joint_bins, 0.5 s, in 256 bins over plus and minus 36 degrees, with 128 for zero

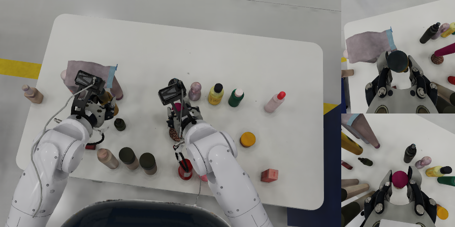R joints -58 -82 58 -96 -75 5 58, 511 -12 162, 65 36 -67, 49 -87 0, 37. L joints 69 -67 -75 -106 66 1 -51, 523 189 184, 77 -26 -58, -33 -95 0, 43. Camera 207 -14 1067, 30 2 -95, 6 -100 0

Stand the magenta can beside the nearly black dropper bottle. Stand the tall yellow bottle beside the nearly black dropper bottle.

154 95 101 185 131 96 106 0 147 152 119 159 110 69 178 0
